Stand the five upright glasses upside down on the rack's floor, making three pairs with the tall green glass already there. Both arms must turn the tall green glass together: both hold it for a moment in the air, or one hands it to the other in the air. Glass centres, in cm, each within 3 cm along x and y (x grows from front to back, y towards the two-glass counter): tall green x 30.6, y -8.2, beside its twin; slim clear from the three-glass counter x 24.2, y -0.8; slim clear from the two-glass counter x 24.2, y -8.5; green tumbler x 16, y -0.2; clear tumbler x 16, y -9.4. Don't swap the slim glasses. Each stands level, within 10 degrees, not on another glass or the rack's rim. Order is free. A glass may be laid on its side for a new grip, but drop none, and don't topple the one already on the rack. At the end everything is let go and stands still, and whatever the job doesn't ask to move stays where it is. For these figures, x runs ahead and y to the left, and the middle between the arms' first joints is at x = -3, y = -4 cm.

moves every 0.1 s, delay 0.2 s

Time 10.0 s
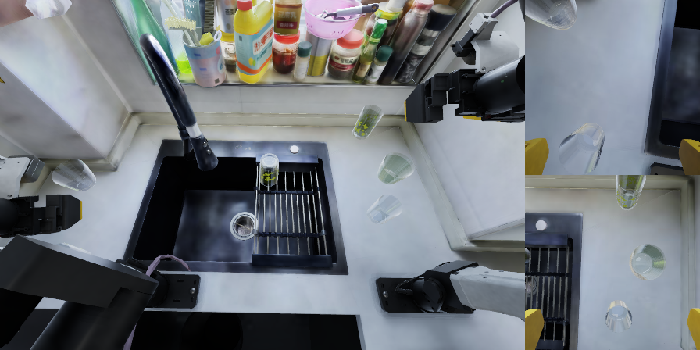C559 R579569324500587549600500501094 L395603286486589543599509514084

L492513485504505506500
L489515482505504507500
L489519478505503506500
L492515485504504505500
L494512489504504505500
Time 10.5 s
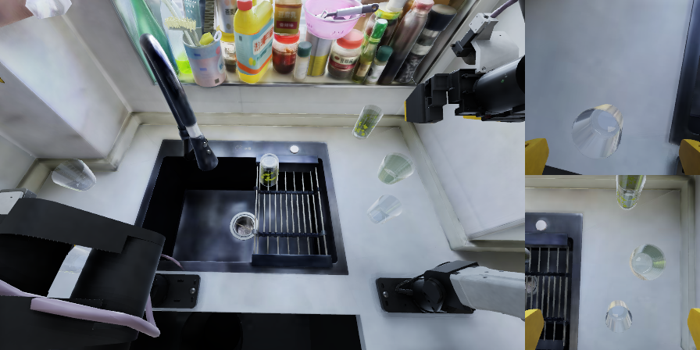C559 R579569324500587549600500501094 L390610276480588544598514516084

L494509491505504505500
L495509492505503504500
L495508494504503504500
L496506496504502503500
L497504497504502503500
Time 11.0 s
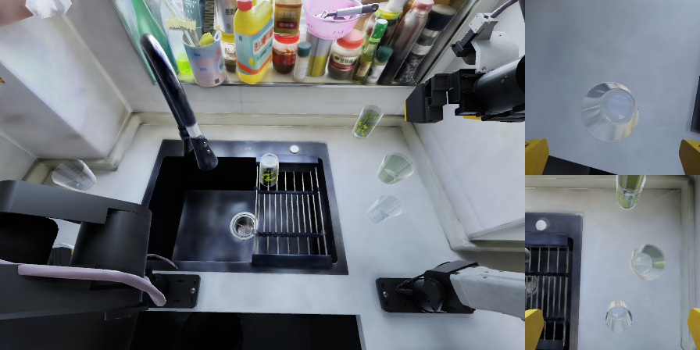C559 R579569324500587549600500501094 L388615270477586545597517516084

L497504498504502502500
L496504498504501503500
L496504498504501503500
L497503499504501502500
L498501502504501501500
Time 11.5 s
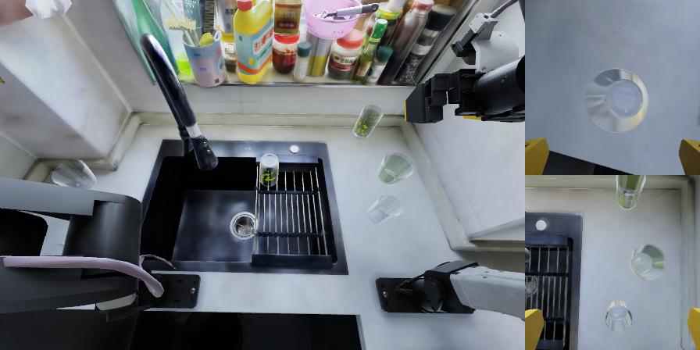C559 R579569324500587549600500501094 L387618266475586545597520516084

L498500503504501501500
L499499504504501501500
L499499504504501501500
L499499504504501501500
L499499504504500501500
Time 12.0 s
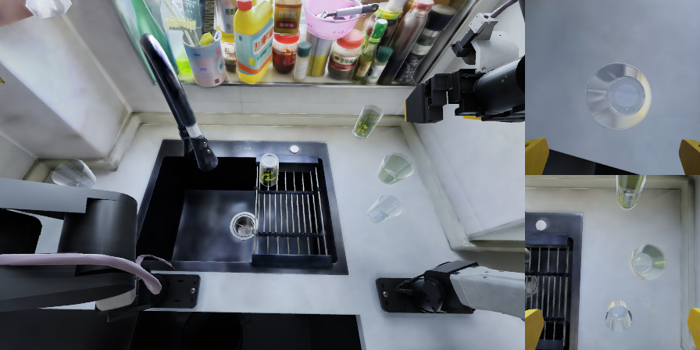C559 R579569324500587549600500501094 L387618266475585546597520515084

L499499503503500501500
L499499502
hold
hold
hold
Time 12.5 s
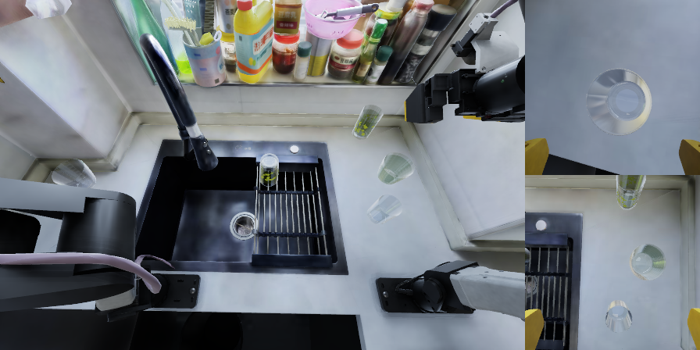C559 R579569324500587549600500501094 L386618267475584549597520515084

hold
R492503498500500508487 L496512506500500495500
R484506496500500517487 L492524512501500491500
R477506494501500524493 L495533517501499485500
R474504491501500528500 L501536519501498481500
